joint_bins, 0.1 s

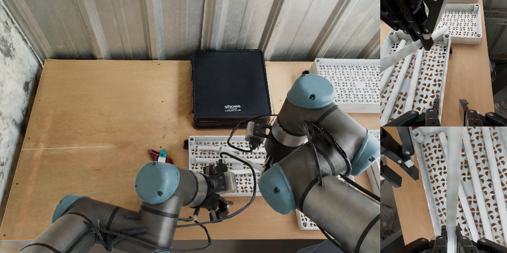R joints -58 -88 -123 -66 99 -222, 375 -175 112, -17 6 -98, 95 -27 -18, 13. L joints -107 -89 -141 -22 61 -115, 320 -66 94, 11 -54 -84, -99 -8 -8, 32. Camera 120 52 878, 46 -3 -89, -3 -100 2

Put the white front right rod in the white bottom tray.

136 124 130 123 119 129 0 134 131 124 126 123 133 93
